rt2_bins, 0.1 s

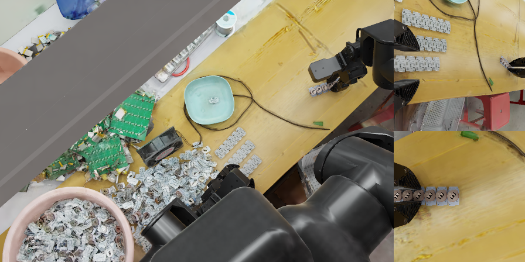R 156 -599 14, -1 1 -100, 92 -39 -1, 16. L 144 -194 60, 4 -71 -70, -100 -5 -1, 42. Camera 119 -2 1168, 18 -17 -97, -68 -73 0

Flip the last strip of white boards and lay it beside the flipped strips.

0 127 128 129 128 128 128 232 128 128 128 128 128 128 151
